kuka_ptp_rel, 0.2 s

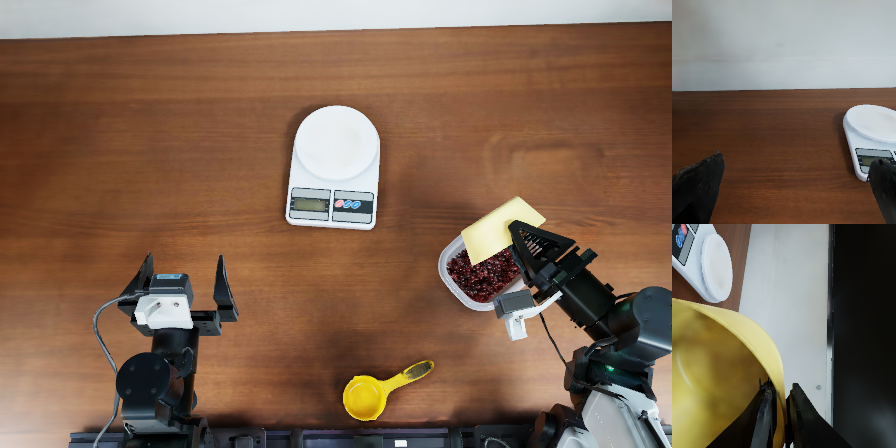R joints -20 57 5 48 -58 -96, 276 -196 204, 79 61 -4, 0 7 100, 4. L joints -1 2 1 -7 -1 1, 244 246 185, 99 1 -13, 1 -100 0, 95. Camera 41 31 905, 34 2 -94, -1 -100 -2

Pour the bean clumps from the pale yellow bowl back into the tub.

R: PTP_REL {A1 -0.15, A2 1.73, A3 -1.03, A4 5.54, A5 -0.77, A6 2.79}
R: GRIP(0.0)
L: PTP_REL {A1 -0.68, A2 3.72, A3 1.58, A4 2.78, A5 2.07, A6 0.60}
